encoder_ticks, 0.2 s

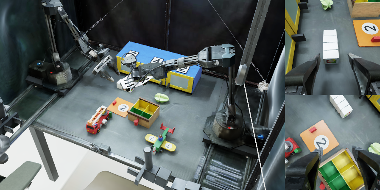R joints 14 10 10 -37 53 71, -18 6 152, 38 43 -82, 78 -62 4, 54. L joints 50 2 69 67 -52 -20, 109 172 64, -9 -87 -48, -99 11 0, 53. Camera -963 -468 1076, 67 30 -68, 41 -91 0
2203,2167,2165,1633,2652,2855,54,2621,2071,2835,2812,1455,1825,53

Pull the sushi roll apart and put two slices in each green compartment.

2126,2166,2171,1698,2576,2698,54,2612,2123,2805,2785,1441,1857,54
